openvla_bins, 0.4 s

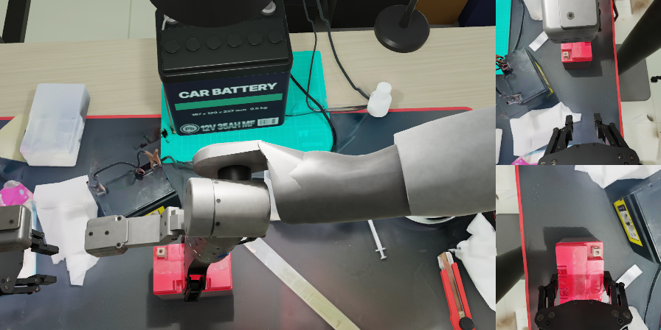R -85 143 735, -25 39 89, -7 -92 39, 66. L -260 130 671, 57 30 76, 7 91 -41, 32. Camera 823, 0 -38 -92

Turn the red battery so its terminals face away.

127 127 128 129 126 128 255 128 128 128 128 128 128 111
